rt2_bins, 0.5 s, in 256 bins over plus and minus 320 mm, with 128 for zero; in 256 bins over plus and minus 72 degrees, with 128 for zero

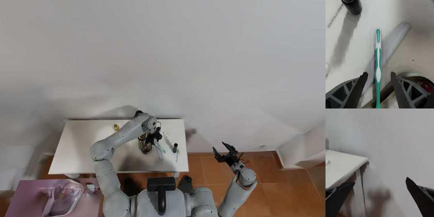R 359 -409 126, 89 36 -28, 38 -92 1, 82. L 422 17 63, -14 -20 -97, -78 62 -1, 40. Camera -81 13 1212, 57 -4 -82, -4 -100 2

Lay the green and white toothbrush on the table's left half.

0 128 128 128 128 128 128 0 127 127 116 128 128 129 255
